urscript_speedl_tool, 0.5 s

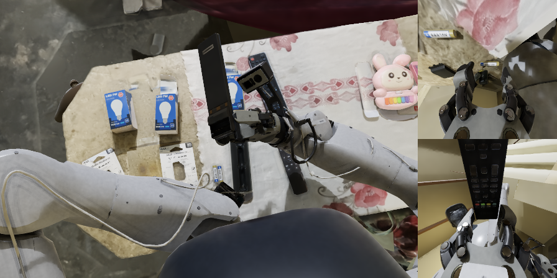R 29 597 174, -75 -66 -8, -65 75 -12, 53. L -13 866 -40, -10 98 -14, 79 0 -61, 55. Camera 898, 0 97 23, 100 0 0

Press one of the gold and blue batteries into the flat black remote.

speedl(in_tool([0.000, 0.000, 0.000, 0.00, 0.00, 0.00]), a=5) # right
rq_move(229) # right
speedl(in_tool([0.004, 0.002, 0.022, 0.00, 0.00, 0.01]), a=5) # left
rq_move(140) # left
